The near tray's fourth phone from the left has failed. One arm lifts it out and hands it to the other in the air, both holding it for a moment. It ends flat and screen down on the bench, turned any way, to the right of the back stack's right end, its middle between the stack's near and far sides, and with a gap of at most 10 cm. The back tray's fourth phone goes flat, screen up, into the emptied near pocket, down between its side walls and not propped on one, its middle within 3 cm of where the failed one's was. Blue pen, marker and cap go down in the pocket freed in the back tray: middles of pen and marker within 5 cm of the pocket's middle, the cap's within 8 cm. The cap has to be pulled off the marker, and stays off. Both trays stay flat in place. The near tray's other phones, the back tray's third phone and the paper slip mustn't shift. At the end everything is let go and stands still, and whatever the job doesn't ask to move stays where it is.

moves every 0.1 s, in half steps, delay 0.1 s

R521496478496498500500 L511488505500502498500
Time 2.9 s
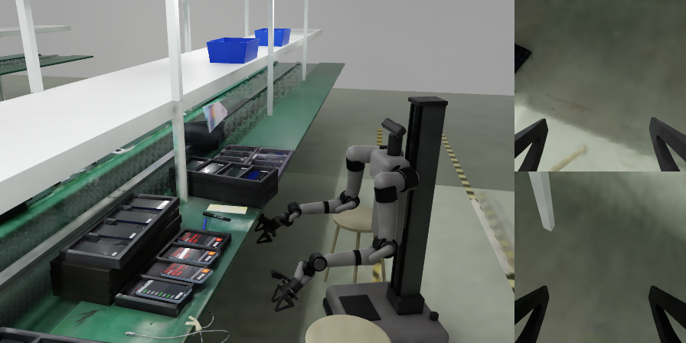C520 R500788786424564508490476597089e618736787 L518791644429567477490522597089e632736668

R545496457492496499500 L521470511502506498500
R542508469493496495500 L515478510
R550518468493496493500 L516484514504506496500
R555506462493496495500e550520484 L524480521507506495500
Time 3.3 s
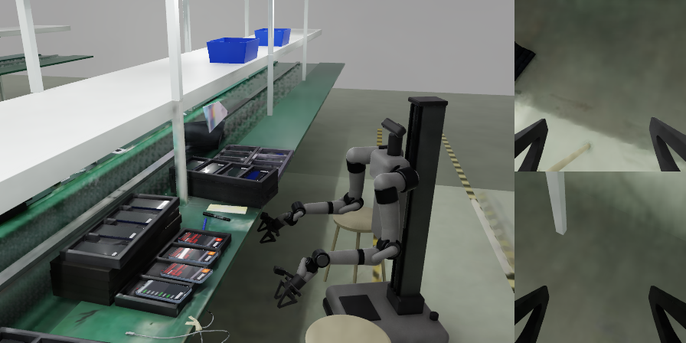C520 R504785780423563502487480597089e624738787 L521787644430568477491523597089e636737666

R560502449490496497500e557522479 L526468521504508496500
R547512463493498495500 L516478516504506496500
R547512463493496493500 L520482514504506496500e518504500
R554504456491496495500 L524474519504506496500e522504499
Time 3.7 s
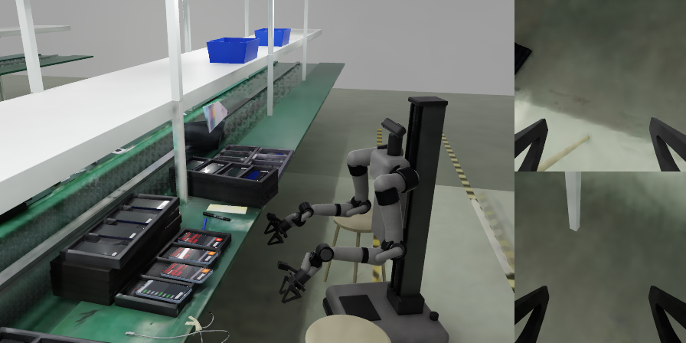C520 R513784773423564498485485598089e633741785 L526782647432570481496522598089e640737664

R557496442488494497500 L528470515504506496500
R548512465493496493500 L518478504502504496500
R546508467495496495500e541508481 L517478508504506496500
R551496458492496497500e547508477 L520468514504508496500
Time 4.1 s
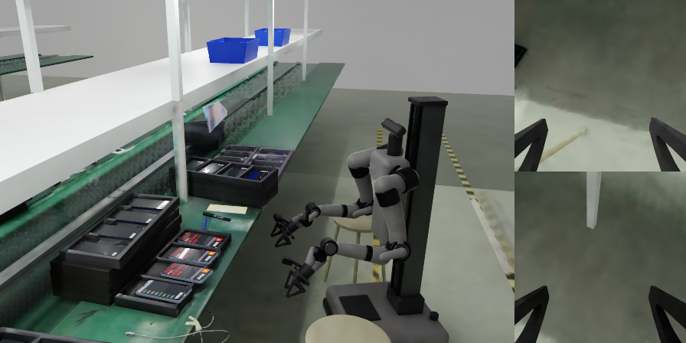C520 R522782764423564491481490598089e640742783 L530778649433573484500521598089e644737663

R559492443488494497500 L522460517504508496500
R559480445489492495500 L524454519505508495500
R553460446491492495500 L527450523505510493500
R536430454494492497500 L521440525505510493500
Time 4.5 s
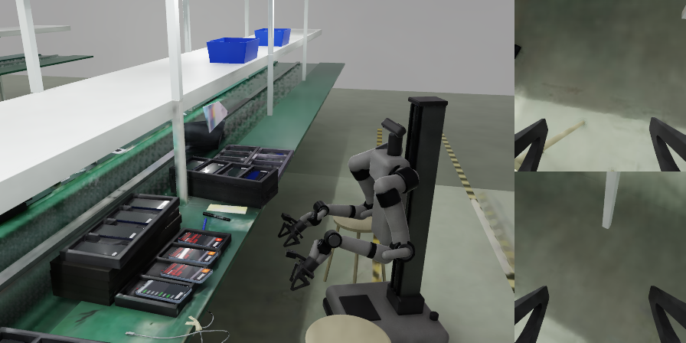C520 R531777753424563483476497597089e648743781 L536770652436576489505519598089e646736660

R522414464496494498500 L517438524505510493500
R509400473 L507432525507512495500
R499392474500494500500 L501426524504512496500
R487392472498492500500 L499426526504510496500
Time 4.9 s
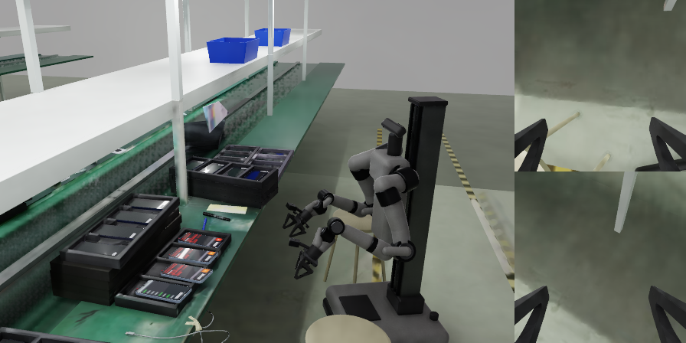C520 R536758745426563478472501596089e646742781 L540760657441580495513516598089e645733655

R497432494506494501500e465446540 L494452519504508498500
R493426491502496500500 L496448520504508496500e492430481
R507448495502500500500 L498460520504506496500e500428482
R498426484500496500500 L496438516500506498500
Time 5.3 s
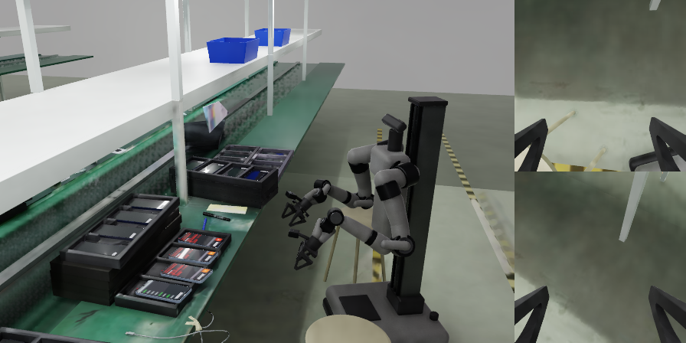C520 R534743742426562475468500595089e637734788 L540751660443582500518513598089e643725652

R505442491500498500500 L499454510
R496424485500496500500 L498442518502508496500
R505442489500498500500 L496456514502506498500
R498424484500496500500 L496444520502506496500
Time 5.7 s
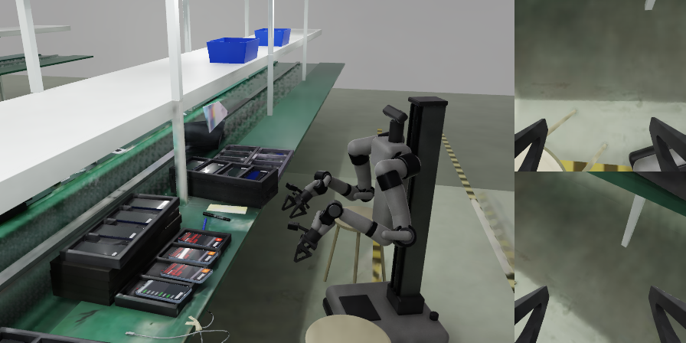C520 R534732740426562473466500594089e636724788 L540744662445583501521513597089e642714650

R505442491500500500500 L498458516504506496500
R496424485500498500500 L498442520504508496500e490422481
R503442492 L498456514502506498500e496422481
R495422487502498498500 L494438515500506498500
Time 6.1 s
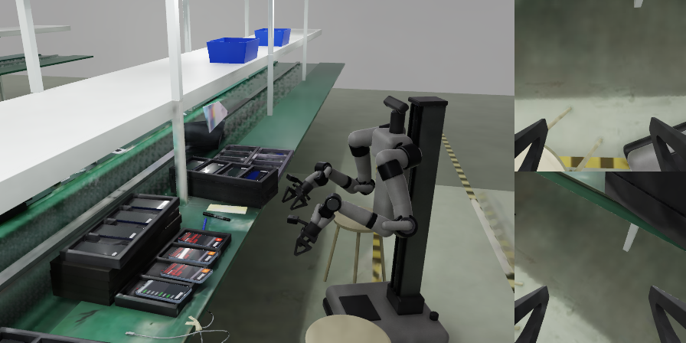C520 R534720737426562472464500593089e634714786 L541738666448585506526509596089e642702649

R505442493 L497456508
R497424488500498496500 L496440518502506498500
R504442498500500500500 L498456514
R495422495502498496500 L498444516502506496500
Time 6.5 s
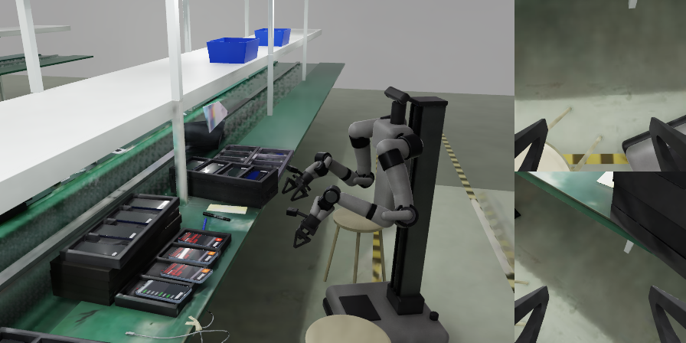C520 R534708735428563471463500593089e632705784 L541731668450586507529509595089e641691647

R502442500502500496500 L497458512e491426489
R504462500 L493466509e495438489
R500444498501502494500 L497454510502504498500
R506452501500502496500 L497458512
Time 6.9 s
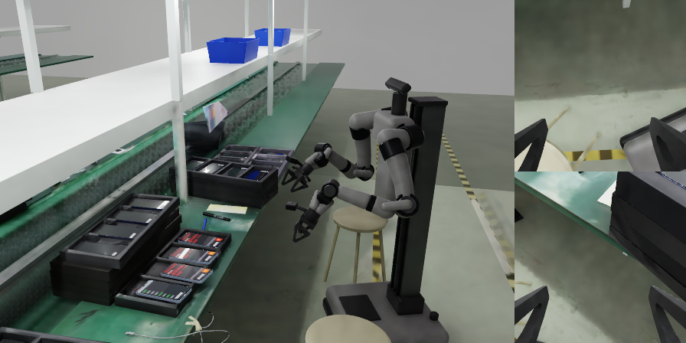C520 R535699735429565472463500593089e631695783 L541726670452587509531507595089e640680646

R492418497500500496500 L497444522504508496500
R504440502502502498500 L499458512502506496500
R494418497503500494500 L494440517502508498500
R502442504502502498500 L497456512
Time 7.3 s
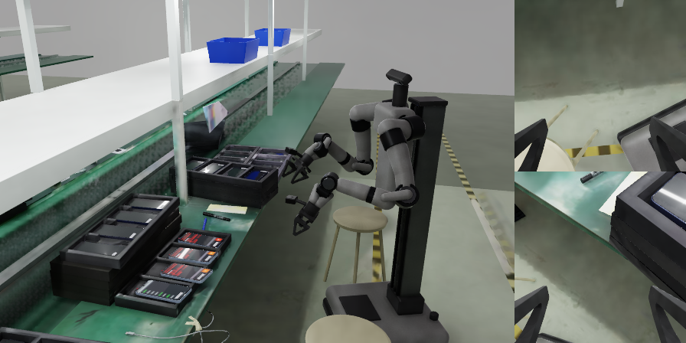C520 R535688735431567472463500593089e629686780 L542720672455588512535505594089e639670646

R504462502 L495468507
R500444502502500496500 L497456512502504496500
R504450502500502496500 L498460516502504496500
R492416499500502496500 L493442521504508496500
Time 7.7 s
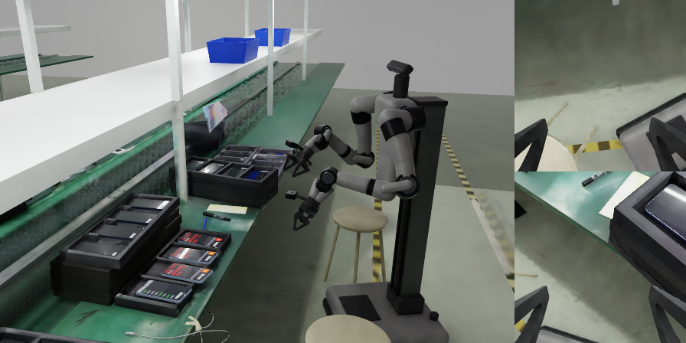C520 R535679735433569473462500593089e629677779 L542715673457589513537505593089e638660645

R504440502502502498500 L494454515504506498500
R494422499502500498500 L494438519504506498500
R502440504 L496454514
R494424499 L495442524504508496500e481424494
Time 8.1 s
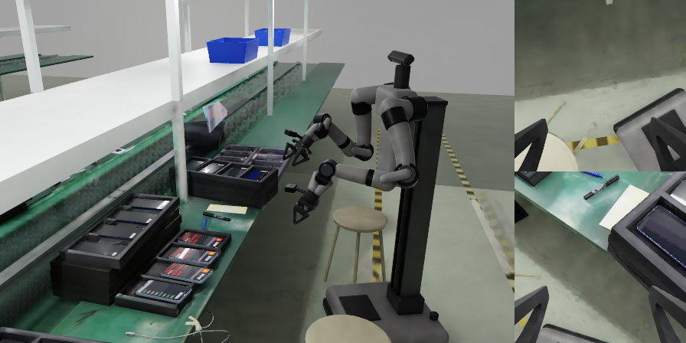C520 R534667735434570473463500593089e626667776 L542708676460590515540502592089e636649645

R502442502500502496500 L496456518502506498500e484428496
R508466503 L489462509
R509488505 L494480501
R505500505 L496488504
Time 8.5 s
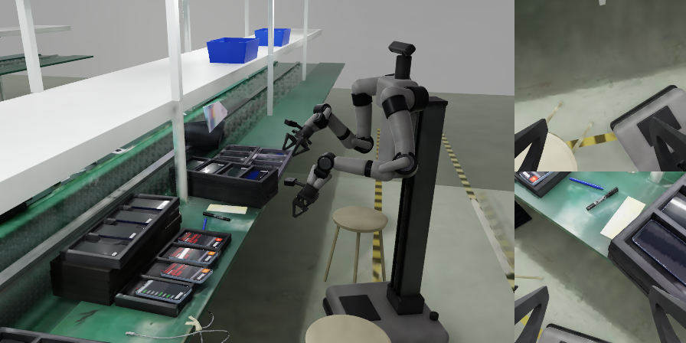C520 R534657734434570473463501593089e625658775 L542703678462591517543501590089e634640645

R504504504 L495492505
R504506504 L495492505
R504506504 L496494504
R504506504 L496494502
R504504502 L496494502
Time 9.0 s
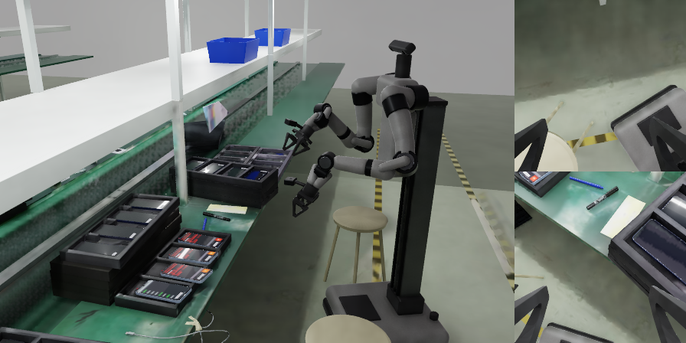C520 R535657734434570473463501593089e626657775 L542702678462591517543501590089e634639645

R502502502 L498496502
L498496502
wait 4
B505501502
B510501502
B515502502
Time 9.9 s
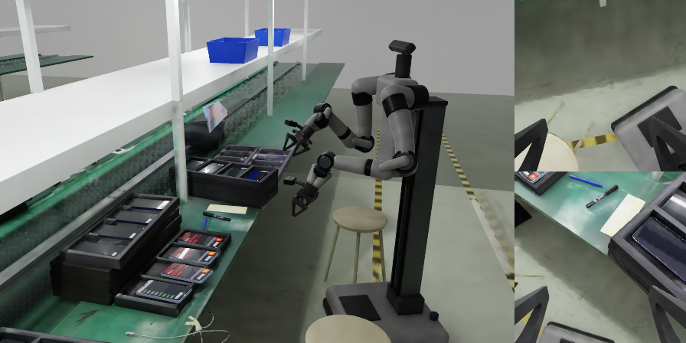C520 R535658735434570473463501593089e626657775 L542702678461591517543501590089e634639645

B518502502
B519503502
B519503502
B519503502
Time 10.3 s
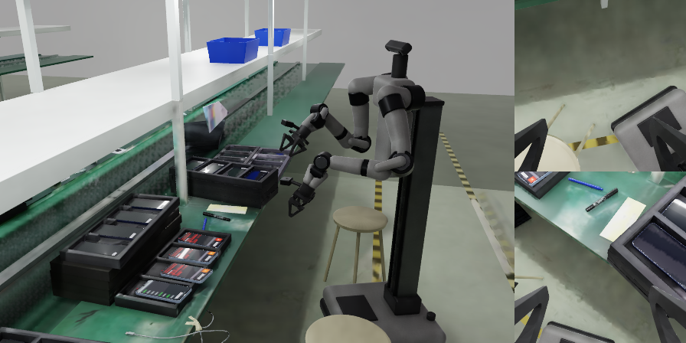C520 R530658733434571473463501593089e622657774 L538702677461591517543501591089e630639644

B519503502
B519503503
B519503502
B519504502
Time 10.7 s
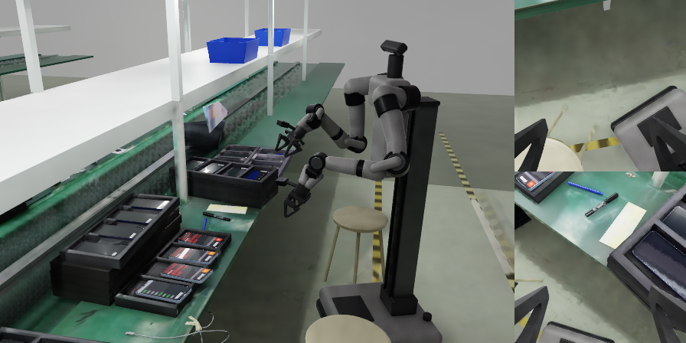C520 R526658732435571473462501593089e617657773 L533702675461591517542501591089e626639643

B519504502
B519504502
B519503503
B519503503
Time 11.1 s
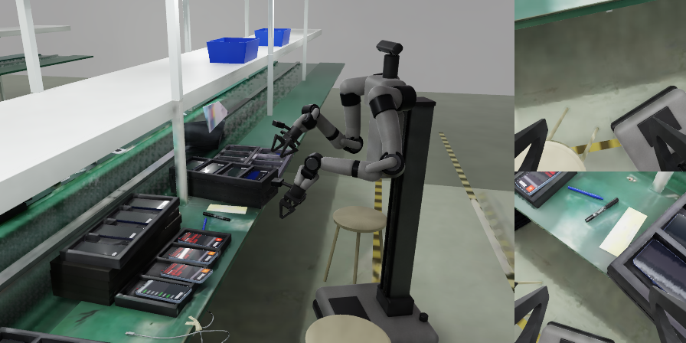C520 R521658730435571472462501592089e612657772 L528702673461591517542501591089e621639642

B519503502
B519503502
B519503502
B520503502
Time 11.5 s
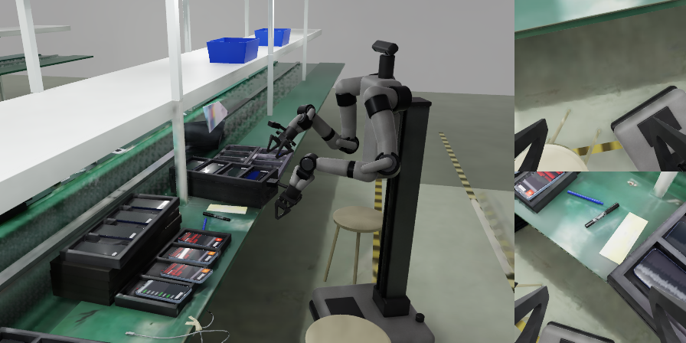C520 R516658728435571472461501592089e607657770 L524702672461591517541501591089e617639641

B520503502
B520503502
B519503502
B519504503
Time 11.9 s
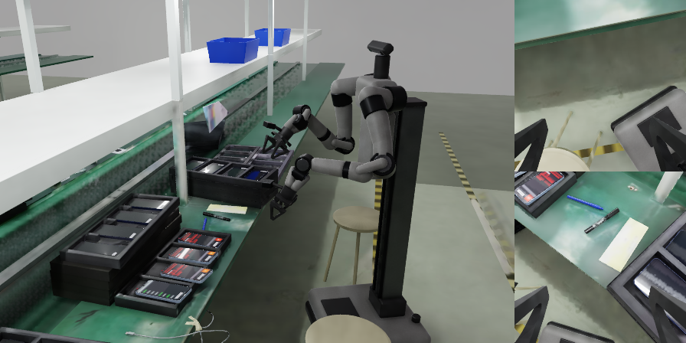C520 R511658726435571472461501592089e601657769 L519702670461591517541501591089e612639639

B519504503
B519504502
B519503502
B519503502
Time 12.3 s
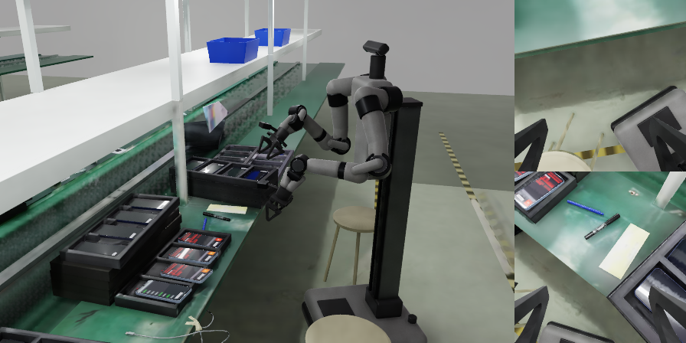C520 R506658724435571471460501592089e596657768 L515702668461591516540501591089e608639638

B519503502
B519503502
B519503502
B519503502
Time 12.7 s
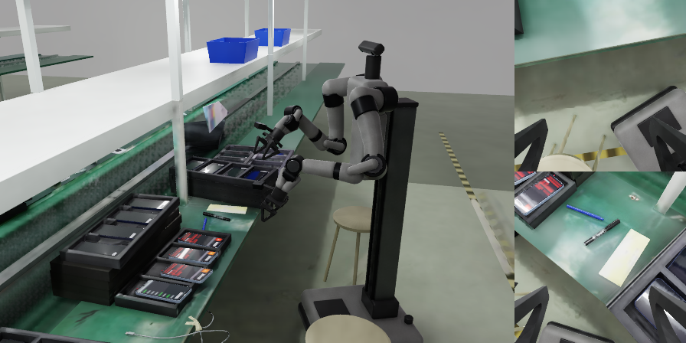C520 R501658723435571471460501592089e591657766 L510702666461591516540501592089e603639636

B519503502
B520503502
B520503503
B520504502
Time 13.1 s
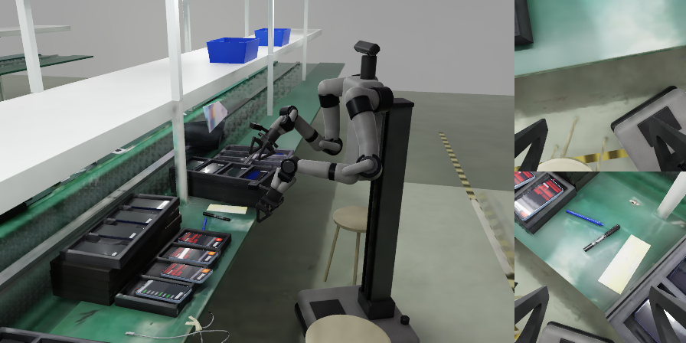C520 R497658721435571471460501592089e586657765 L506702665461591516540501592089e599639635

B519504502
B519504502
B519503503
B519503503
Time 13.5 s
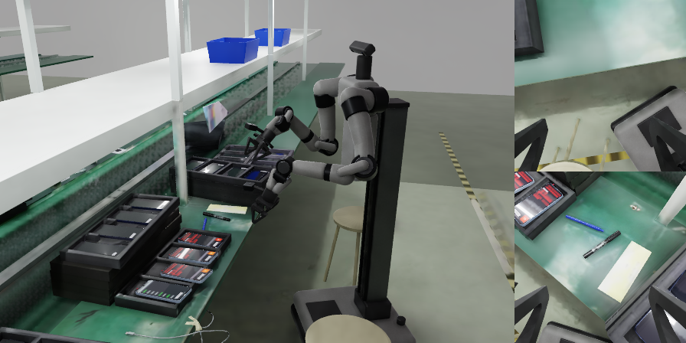C520 R492658719435571471459501591089e581657763 L501702663461591516539501592089e594639634

B519503502
B519503502
B519503502
B520503502
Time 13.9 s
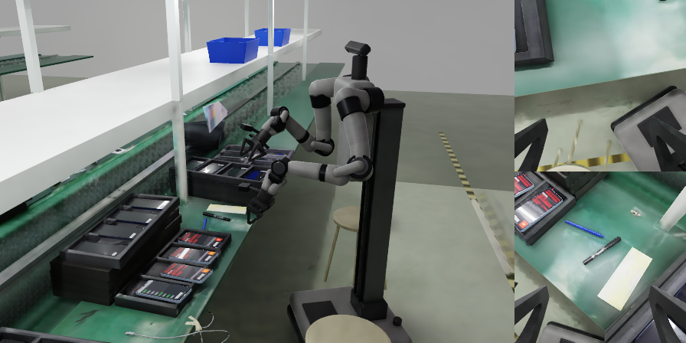C520 R487658717436571470459501591089e576657762 L496702661461591516539501592089e590639632

B520503502
B520503502
B519503502
B519503503
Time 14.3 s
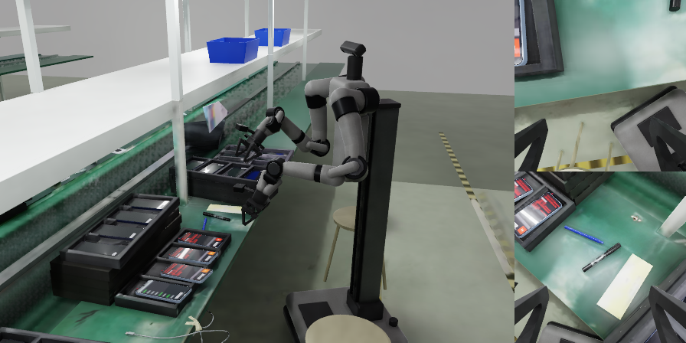C520 R482658715436571470458501591089e571657760 L492702659461591516538501592089e586639631

B519504503
B519504502
B519504502
B519503502
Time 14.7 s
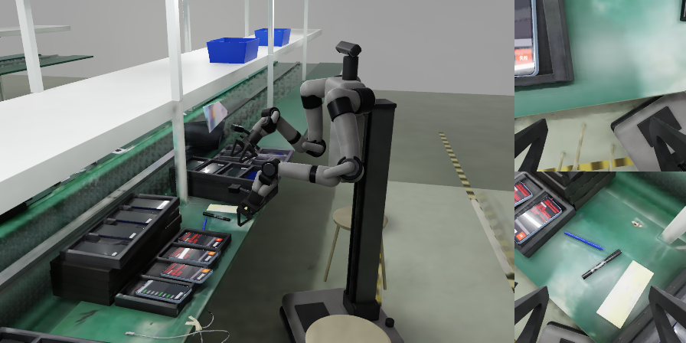C520 R477658713436571470458501591089e566657759 L487702657461591515538501593089e581639629

B519503502
B519503502
B520503502
B520503502
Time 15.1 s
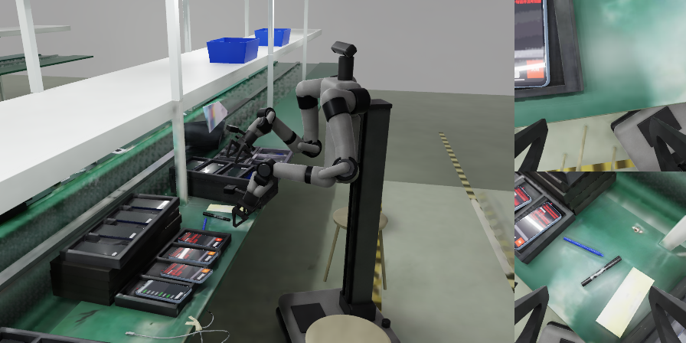C520 R473658711436571469458501591089e561657757 L483702655460591515537501593089e577639628

B520503502
B519503502
B519503503
B519503503
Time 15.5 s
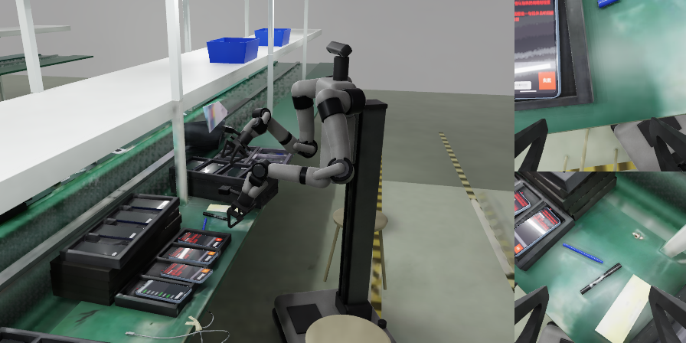C520 R468658709436571469457501590089e556657756 L478702653460591515537501593089e572639626

B519503502
B519503502
B519503502
B519504502
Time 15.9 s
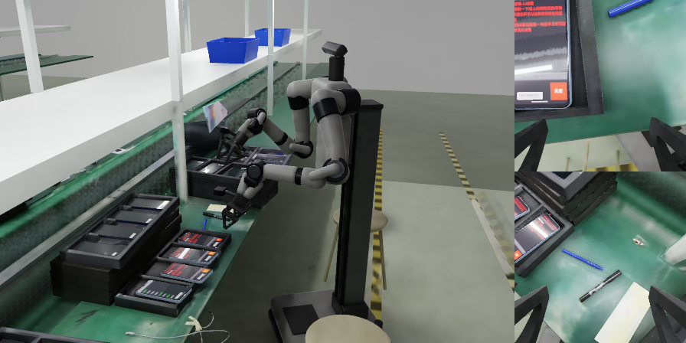C520 R463658707436571469457501590089e551657754 L474702651460591515537501593089e568639625

B519504502
B520504502
B520503502
B520503502
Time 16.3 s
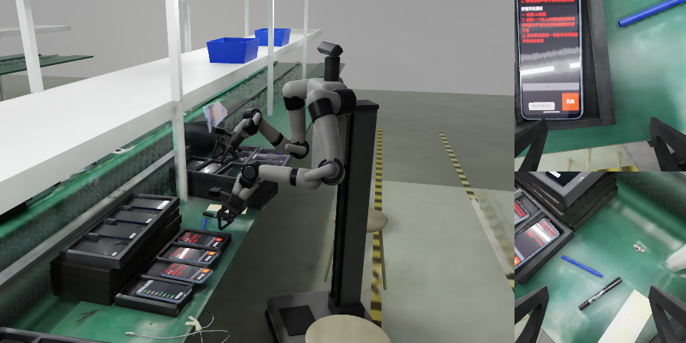C520 R458658705436571469456501590089e546657752 L469702649460591515536501593089e564639623

B519503502
B519503503
B519503503
B519503502
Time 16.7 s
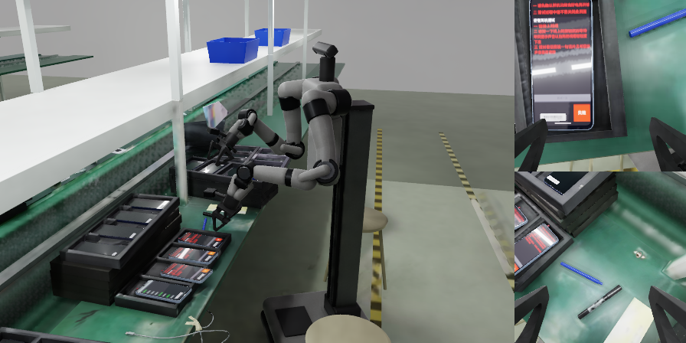C520 R454658703437571468456501590089e541657751 L465702647460591514536501593089e559639622

B519503502
B519503502
B519503502
B520503502
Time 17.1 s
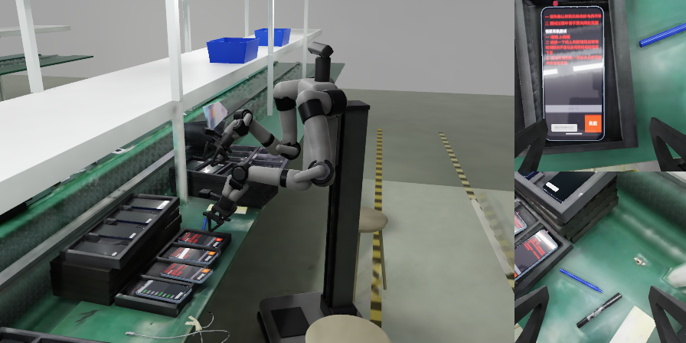C520 R449658701437571468456501590089e536657749 L460702645460591514535501594089e555639620

B520503502
B520503503
B519504502
B519504502
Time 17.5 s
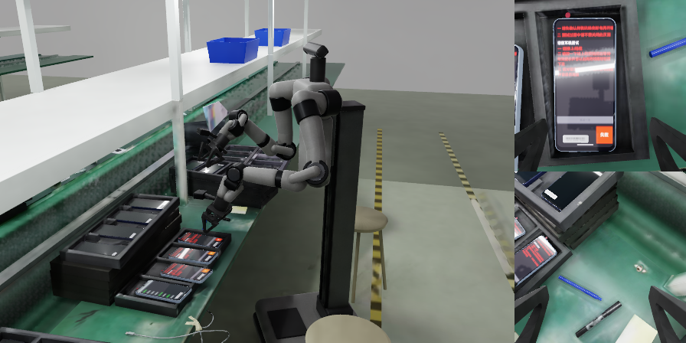C520 R444658699437571468455501589089e531657747 L456702643460591514535501594089e551639618

B519503502
B519503503
B520503503
B515503502
